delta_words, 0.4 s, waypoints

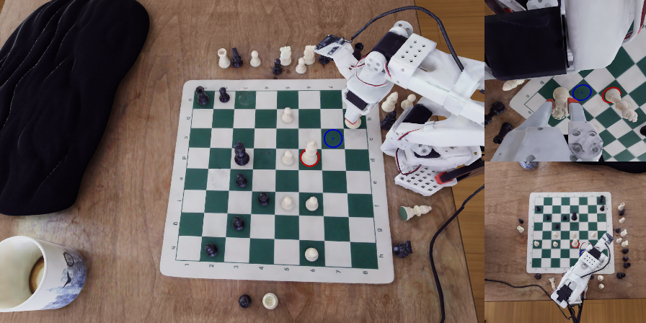R 131 513 272, -1 100 3, -73 1 -68, 16. Camera 575, -9 93 36, 100 9 0

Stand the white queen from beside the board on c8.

R right 5 down 8 near 22 ccw 13 close 6
